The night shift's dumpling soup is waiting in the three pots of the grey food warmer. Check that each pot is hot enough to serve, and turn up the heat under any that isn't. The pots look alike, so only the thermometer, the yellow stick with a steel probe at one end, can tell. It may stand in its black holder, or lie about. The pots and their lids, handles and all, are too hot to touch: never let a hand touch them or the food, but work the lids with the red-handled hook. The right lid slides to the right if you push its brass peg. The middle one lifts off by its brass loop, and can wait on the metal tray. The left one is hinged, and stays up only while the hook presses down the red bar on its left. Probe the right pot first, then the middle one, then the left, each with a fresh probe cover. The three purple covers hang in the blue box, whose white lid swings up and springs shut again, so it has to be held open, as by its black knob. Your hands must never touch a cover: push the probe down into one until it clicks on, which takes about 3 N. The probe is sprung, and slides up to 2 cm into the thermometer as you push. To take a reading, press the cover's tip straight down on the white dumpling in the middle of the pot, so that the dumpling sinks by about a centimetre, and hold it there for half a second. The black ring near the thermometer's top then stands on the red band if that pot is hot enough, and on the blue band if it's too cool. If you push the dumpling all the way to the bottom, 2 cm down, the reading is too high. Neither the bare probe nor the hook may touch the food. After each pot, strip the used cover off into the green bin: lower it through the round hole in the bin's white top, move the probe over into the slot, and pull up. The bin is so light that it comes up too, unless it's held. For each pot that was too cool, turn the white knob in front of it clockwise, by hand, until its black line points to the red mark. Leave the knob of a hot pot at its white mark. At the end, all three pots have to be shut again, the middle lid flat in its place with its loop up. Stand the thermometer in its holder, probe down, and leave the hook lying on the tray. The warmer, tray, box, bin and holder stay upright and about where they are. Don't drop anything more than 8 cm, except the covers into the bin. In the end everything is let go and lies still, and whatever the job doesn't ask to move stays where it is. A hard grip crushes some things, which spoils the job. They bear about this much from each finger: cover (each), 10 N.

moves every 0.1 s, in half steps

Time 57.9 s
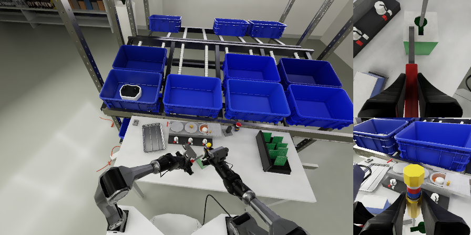C552 R549686347464534587593501538020 L530717337549582530553500415018

R504438498 L500482500
R504458498 L492458499
R504472498 L484432499
R494478500500498498490 L462436501500500502490
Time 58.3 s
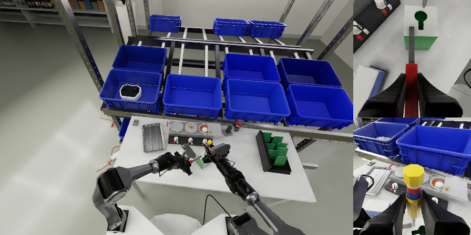C552 R549680347464535587592501538020 L528716336546584528553500415018

R484482503502496500490 L448442506502498500490
R460490507502488500490 L442454508504498498490
R441496510502484500490 L436468505502496498490
R425500514502482500490 L434476503500496500490
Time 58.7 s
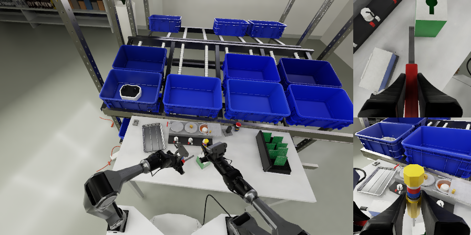C552 R543679348459535584590501544020 L515712335540587527555500416018

R421496516504480500490 L434478501500496500490
R421492518504480500490 L434478501500496500490
R421490518504482502490 L434480501500496500490
R419488516504482502490 L434482501500494500490
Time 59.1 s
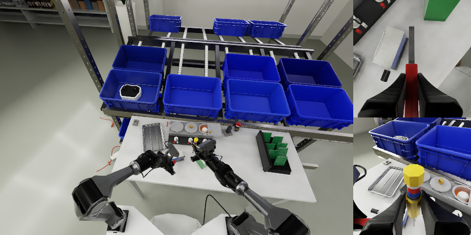C552 R530681350450535579585502553020 L501712334536590526557501418018

R419486514506482502490 L434486499500494500490
R421486514506484502490 L434488499498492500490
R421488514506484502490 L434490499498492502490
R423490516504486502490 L434490497496490502490
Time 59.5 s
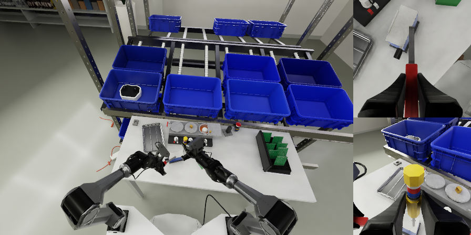C552 R517682353443536574579501561020 L488712332532591525561501420018

R425492516504488502490 L431492495496490502490
R443488510504490502490 L431494493496488502490
R460482507504494502490 L431498493494488502490
R480476503504496504490 L443512492496490502490
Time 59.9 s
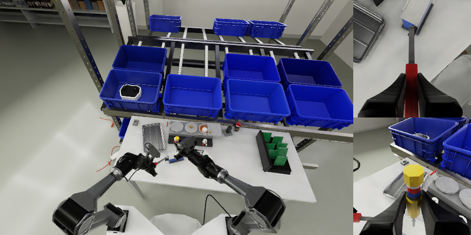C552 R508685354440537571576501565020 L477712331527593525565501424018

R492472503506498504490 L455526491496492500490
R498474500504500504490 L477522494
R500472500506500504490 L492522503
R500472500506500504490 L503522510504498494490
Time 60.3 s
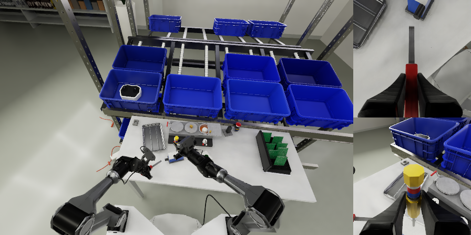C552 R507685355439537570576501565020 L470718328525594523567500426018

R500472500506500504490 L505526512504498494490
R500474500504500504490 L505526510
R500478500 L505520510
R502482498 L507516512
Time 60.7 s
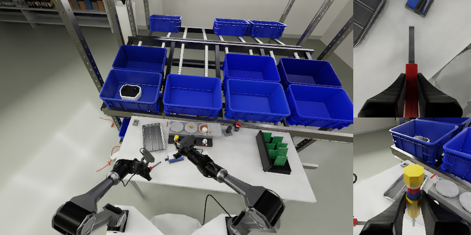C552 R507683355439535571576500565020 L469721327526594524567501426018

R502490498 L509516511
R502496498 L511516511
L511518511
L511518511
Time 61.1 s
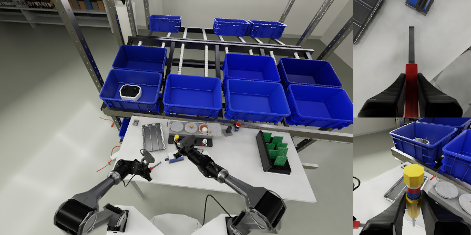C552 R507682355439534571576500565020 L469724328526593524568501426018

L511512511
L511506509
L511502509
L511500509
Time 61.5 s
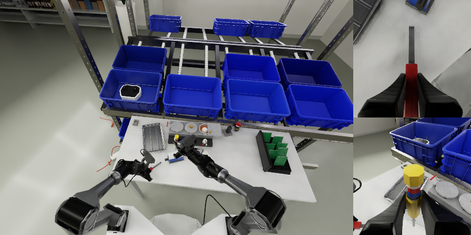C552 R507682355439534571576501565020 L469725328526593525568501426018

L511500509
L511500509
L509498509
L509496509
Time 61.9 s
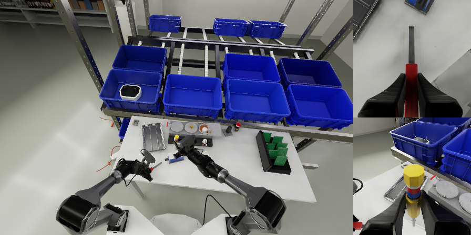C552 R507682355439534571576501565020 L470726328526593524568499427018

L505496508
L502496504
hold
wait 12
L508500501
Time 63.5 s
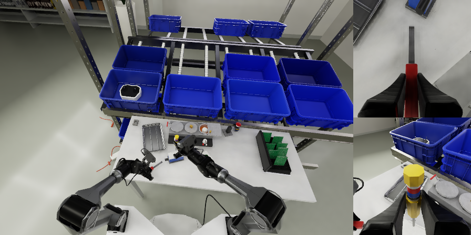C552 R507682355439534571576501565020 L471726329527593525568500427018

L518500505
L535498509
L547498513
L543494513
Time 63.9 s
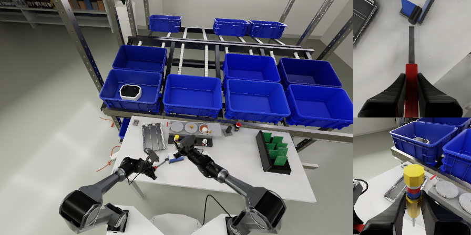C552 R507682355439534571576501565020 L476725330527593524568499426018

L533490514
L519472509
L508458501
L500444500
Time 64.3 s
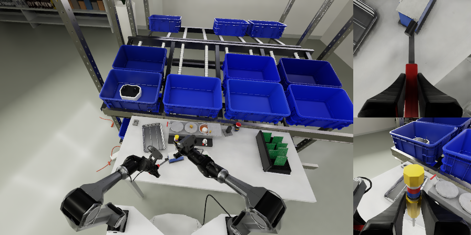C552 R507682355439534571576501565020 L480722331527593524568499427018

L496436504
R500508502 L493436519
R500514502 L488442531
R498536502 L485458541
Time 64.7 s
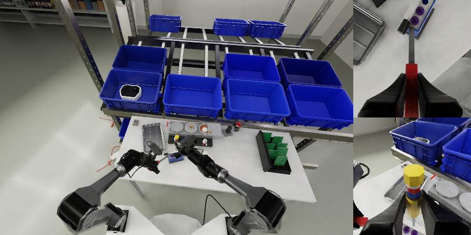C552 R507682355439535571576501565020 L479711334527593524568499427018

R496552502 L485474543
R496552504 L488488533
R496550504 L494498521
R496542504 L497500512
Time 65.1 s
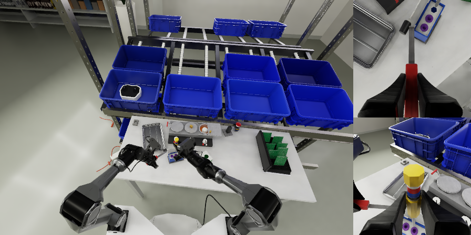C552 R507689355439535571576501565020 L477709339526593525568500427018

R496538504 L499500508
R496534504 L498500506
R496530502 L498500504
R496528502 L498500504
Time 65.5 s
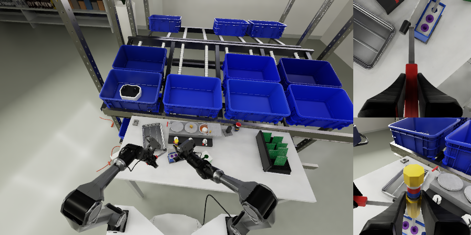C552 R507693355439535571576501565020 L477709339526593524568500426018

R498522502 L500500504
R498522502 L500500504
R498522500
R498520500
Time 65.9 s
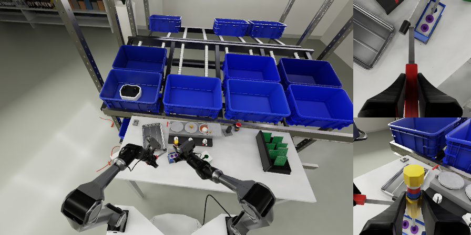C552 R507695355439534571576501565020 L477709340527593524568500426018

R498516500
R498512502
R498510502
R498510500
